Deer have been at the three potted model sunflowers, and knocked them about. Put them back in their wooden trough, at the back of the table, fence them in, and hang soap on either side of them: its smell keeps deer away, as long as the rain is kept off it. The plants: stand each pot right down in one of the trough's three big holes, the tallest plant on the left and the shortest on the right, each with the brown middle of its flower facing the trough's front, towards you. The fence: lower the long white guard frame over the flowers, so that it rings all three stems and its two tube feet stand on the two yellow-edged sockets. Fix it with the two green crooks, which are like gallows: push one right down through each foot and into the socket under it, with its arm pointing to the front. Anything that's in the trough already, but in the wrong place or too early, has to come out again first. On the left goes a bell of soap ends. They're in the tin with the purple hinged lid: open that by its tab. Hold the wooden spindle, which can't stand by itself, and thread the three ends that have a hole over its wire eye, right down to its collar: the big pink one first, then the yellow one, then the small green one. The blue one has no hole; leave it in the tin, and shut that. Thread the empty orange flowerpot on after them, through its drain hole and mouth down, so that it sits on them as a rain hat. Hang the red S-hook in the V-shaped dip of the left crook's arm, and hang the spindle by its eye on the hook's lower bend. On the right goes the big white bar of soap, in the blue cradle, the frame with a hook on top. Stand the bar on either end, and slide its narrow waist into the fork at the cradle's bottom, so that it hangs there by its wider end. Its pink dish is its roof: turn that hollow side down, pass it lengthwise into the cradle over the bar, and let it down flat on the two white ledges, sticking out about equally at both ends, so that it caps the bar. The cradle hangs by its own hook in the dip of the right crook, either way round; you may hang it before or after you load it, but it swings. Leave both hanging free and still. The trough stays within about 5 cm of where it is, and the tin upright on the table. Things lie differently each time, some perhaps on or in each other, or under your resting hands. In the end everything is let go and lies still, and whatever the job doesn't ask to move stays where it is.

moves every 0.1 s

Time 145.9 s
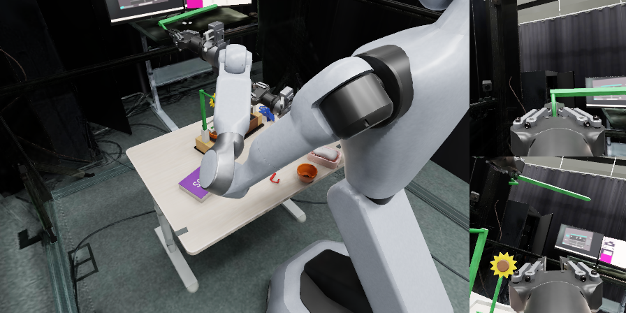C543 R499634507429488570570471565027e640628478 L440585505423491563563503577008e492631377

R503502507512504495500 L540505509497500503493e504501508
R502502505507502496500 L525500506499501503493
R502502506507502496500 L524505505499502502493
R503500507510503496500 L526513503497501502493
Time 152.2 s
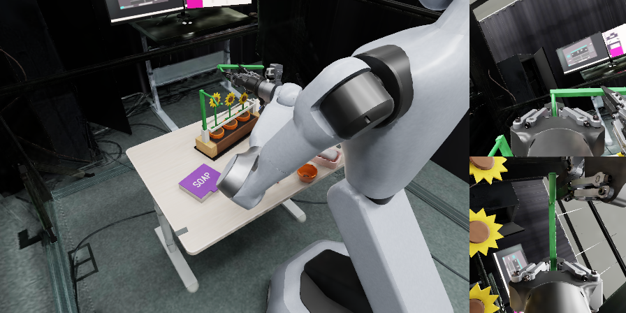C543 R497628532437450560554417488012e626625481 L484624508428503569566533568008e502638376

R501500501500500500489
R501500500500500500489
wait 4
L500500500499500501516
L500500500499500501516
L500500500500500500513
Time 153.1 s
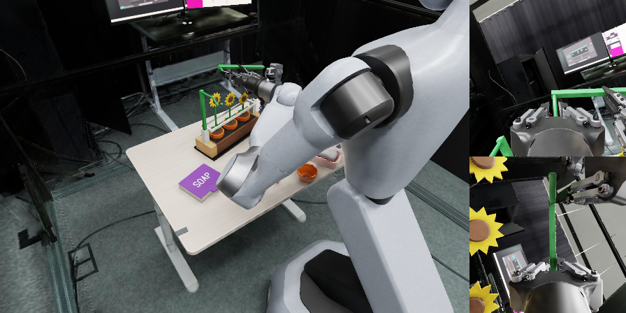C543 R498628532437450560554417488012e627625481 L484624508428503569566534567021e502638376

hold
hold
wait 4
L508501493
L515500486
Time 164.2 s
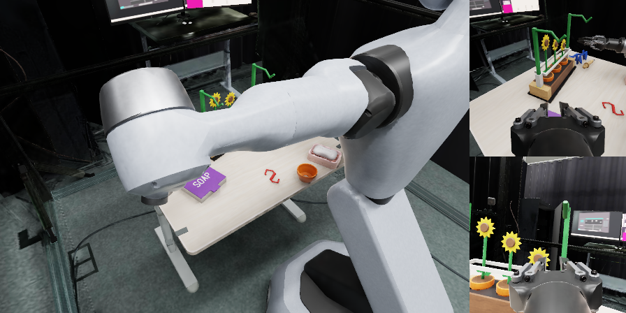C543 R523657522416494553554489584026e670630463 L466652425518551584598500479022e478544308

R502509472501485489500
R503508474501486489500
R503509473502486488500
R502508473502486488500
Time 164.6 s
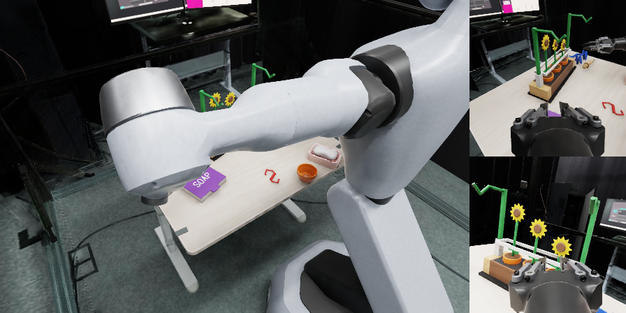C543 R525663510406511532529479593026e677620468 L466652425518551584598500479022e478544308

R503508475502486488500
R503508474501485489500e507487507
R503509474501486489500e505489506
R503508476502486488500
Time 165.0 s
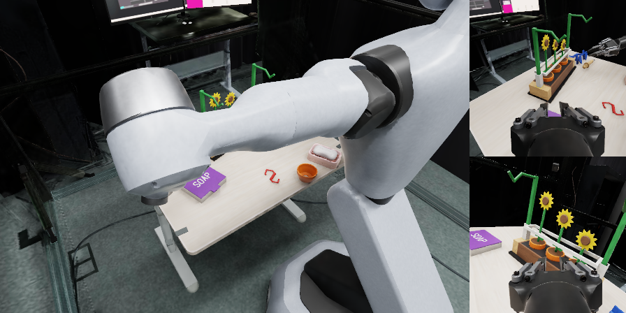C543 R526668499405528512504475597026e680614472 L466652425518551584598500479022e478544308

R503508474502486488500
R503508476503486489500
R503509473502485489500
R504509475502486488500
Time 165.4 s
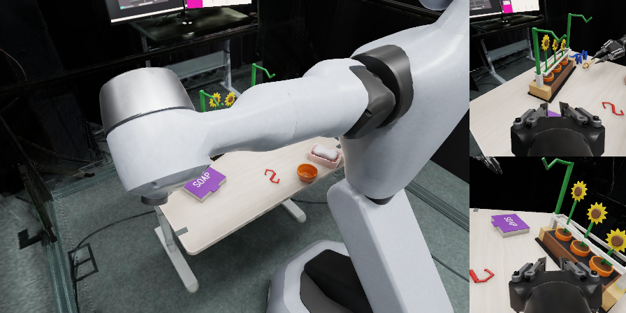C543 R528672488411545493480474594026e678610476 L466652425518551584598500479022e478544308

R503509475502486488500
R503509474502486489500e487501509
R502509475502486489500e484503509
R502508475501486488500
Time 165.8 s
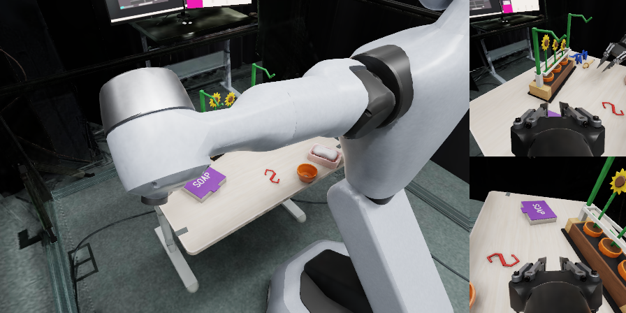C543 R530677477424561477456478587026e673610481 L466652425518551584598500479022e478544308

R502508476502486488500
R503510476502486489500
R503511475502486489500
R503511477502486488500
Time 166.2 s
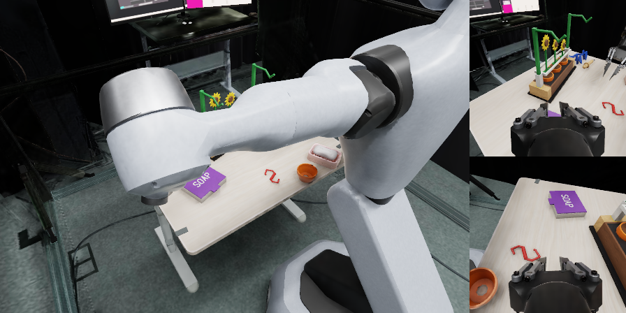C543 R532681467439572466438484577026e665609486 L466652425518551584598500479022e478544308

R503511476502485488500
R503510479502487489500
R502507488501492493500
R502506491501494494500
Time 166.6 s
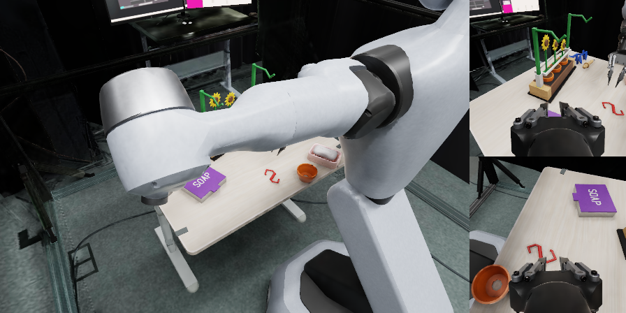C543 R533684458459581458423494564026e652609491 L466652425518551584598500479022e478544308

R503507490501493493500
R501505488501493495500
R501505493501495496500e485503501
R502504495500496496500
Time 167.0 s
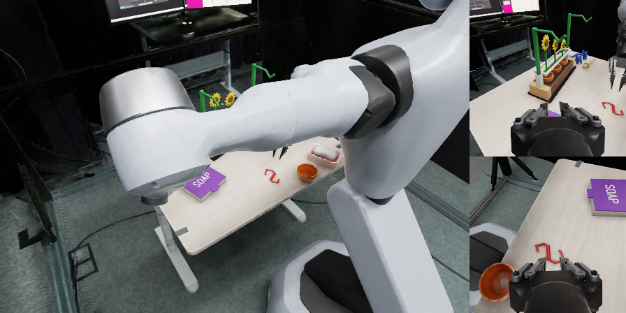C543 R534686454468584455418499557026e646609492 L466652425518551584598500479022e478544308

R500503495500497497500
R500503496501497497500
R501503495501497497500
R501503496501497497500
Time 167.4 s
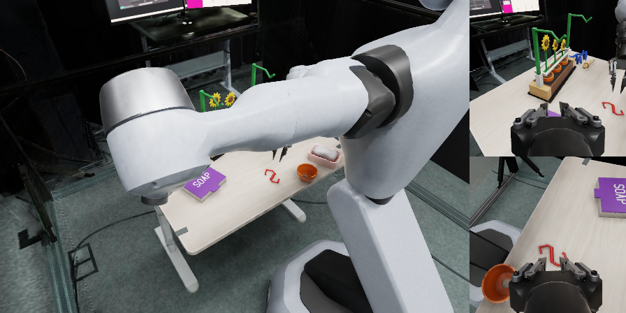C543 R535687452474585454415502553026e642609493 L467652425518551584598500479022e478544308

R501504496500497497500
R500502497
hold
hold
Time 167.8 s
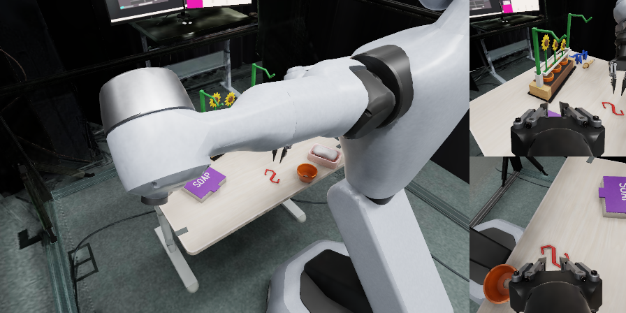C543 R535688451476585454414504551026e640609493 L467652425518551584598500479022e478544308

hold
R498512498501499500493
R497521495501500500493
R499517493500500500495
R499514495
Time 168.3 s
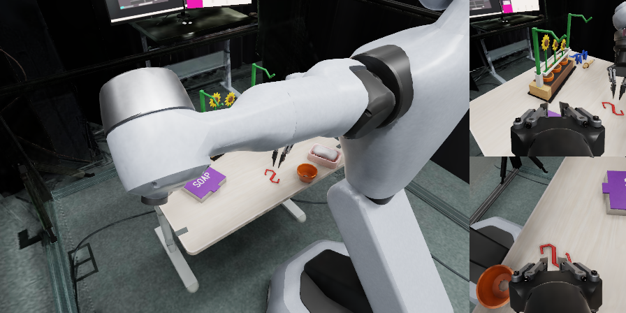C543 R534694450476586455414503551020e638612491 L467652425518551584598500479022e478544308

R497514496
R498516494
R499513496
R499509497
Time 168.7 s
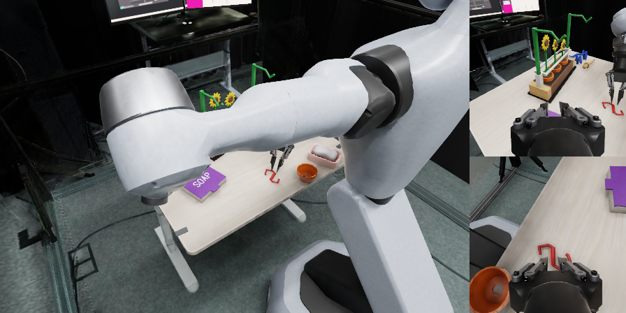C543 R533699448476586455414503551020e637614490 L467652425518551584598500479022e478544308

R499507497
R498507496
R499507496
R499507497
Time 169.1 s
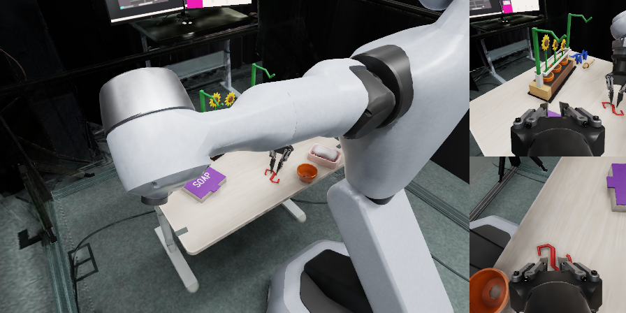C543 R532701447476586455414503551020e636615490 L467652425518551584598500479022e478544308

R499506497
R499505497
R500503498
R500502499
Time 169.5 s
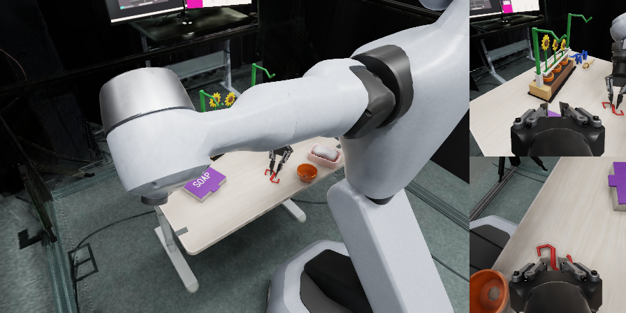C543 R532702446476586454414503551020e635615489 L467652425518551584598500479022e478544308

hold
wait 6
R500500499500500500480
R500500499500500500480
R500499500500500500489
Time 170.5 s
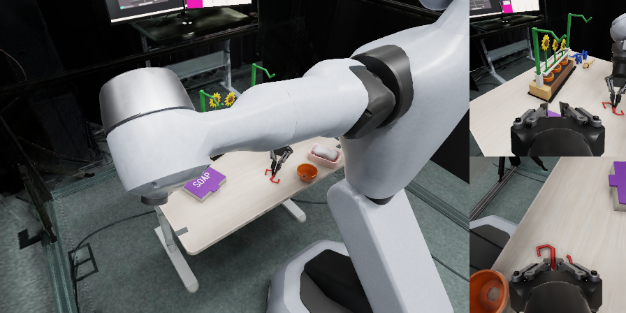C543 R532703446476586454414503551009e635615489 L467652425518551584598500479022e478544308

R500499500500500500492
R500499500500500500492
R500499500500500500492
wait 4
R500486500
R500473500
R491472505506498505492
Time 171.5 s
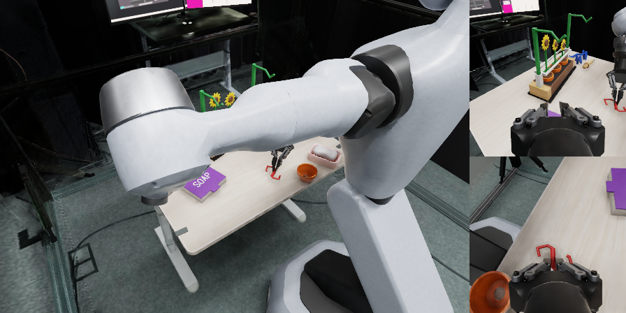C543 R532696447476586456414502551009e636614490 L467652425518551584598500479022e478544308

R485480508511495509492
R482490508514494510492
R482497509515494510492
R482496507514494511492
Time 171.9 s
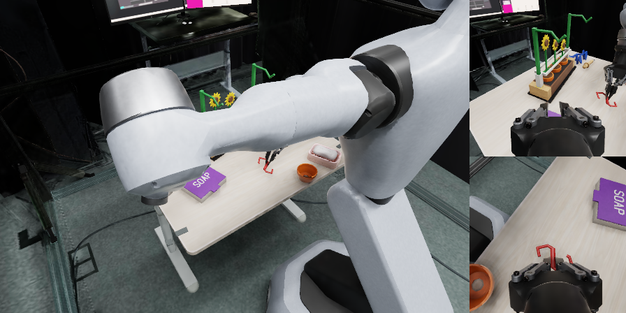C543 R525693451467590470412482544009e636611492 L467652425518551584598500479022e478544308

R481493507514495511492
R481488507515495511492e500502499
R480485506515495512492e500503498
R478480503513495512492
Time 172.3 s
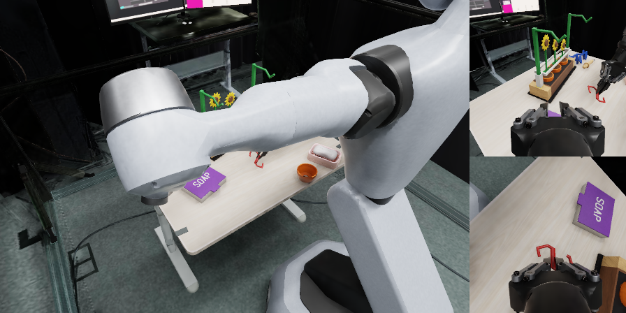C543 R516687456452587490415456529009e635610492 L467652425518551584598500479022e478544308

R479478503513495512492
R477473505514495513492
R479473503514496512492
R479470503514496512492e499506496
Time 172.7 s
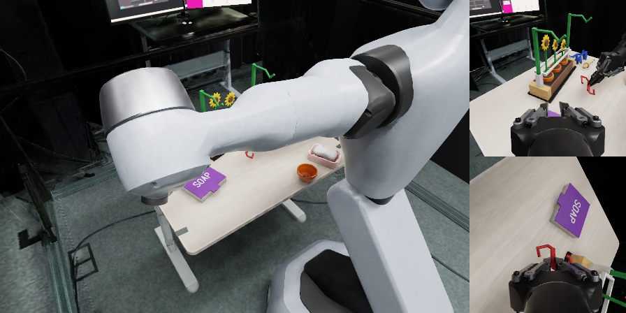C543 R506676460437578505423437512009e634609493 L467652425518551584598500479022e478544308

R479469502514495513492e500510494
R480470501513496513492
R481469501513497512492
R483468500513497512492
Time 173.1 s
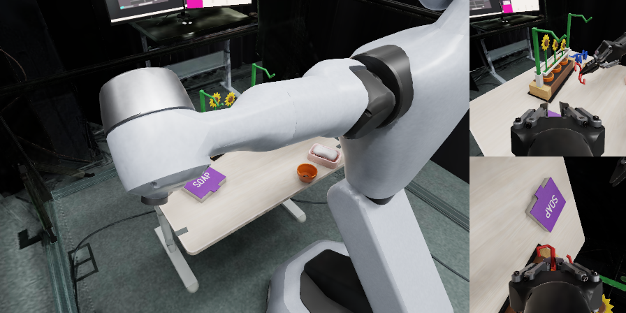C543 R498663462424562516436423494009e634611492 L467652425518551584598500479022e478544308

R483466500514497513492e503515490
R486467499514497513492e507521486
R489469496512497512492
R489467498513498513492
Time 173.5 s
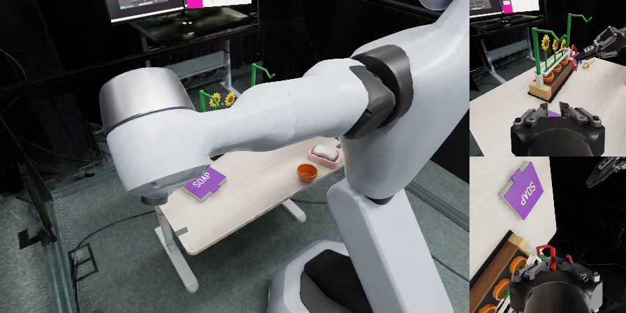C543 R492648463413542525452416475009e634615489 L467652425518551584598500479022e478544308

R489467498513498513492e504516488
R492474496510498510492e507522484
R495481497507499507492
R496489498504499504492
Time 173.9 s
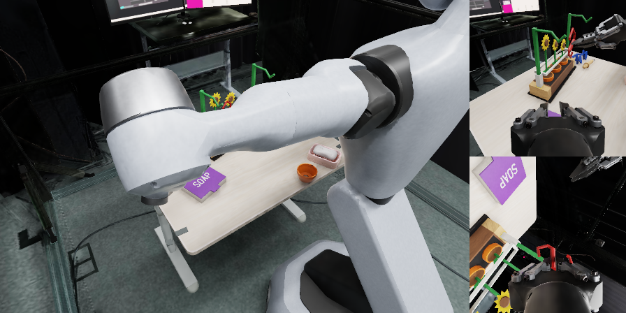C543 R489638462408526528464415461009e636620486 L467652425518551584598500479022e478544308

R498497498e502507494
Re502507494
hold
hold
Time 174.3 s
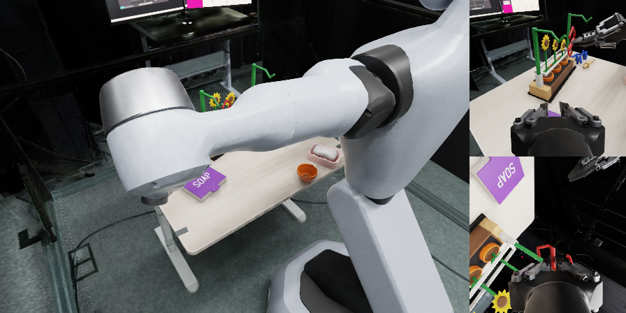C543 R489637462407525528465415461009e636621485 L467652425518551584598500479022e478544308

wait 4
R497502504
R494503508
R492503510e503513488
R491501510e502517485
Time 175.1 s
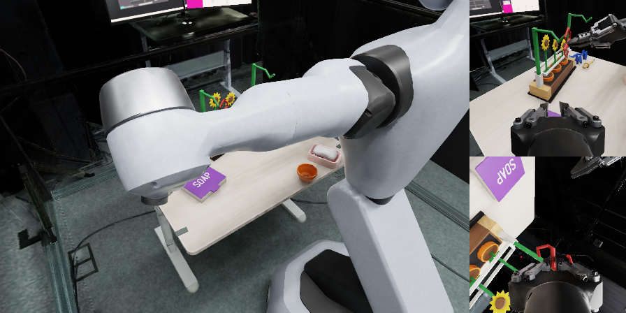C543 R486638465407526527465415460009e636623483 L467652425518551584598500479022e478544308

R492505509
R492506509
R495506505
R496506504e502511489
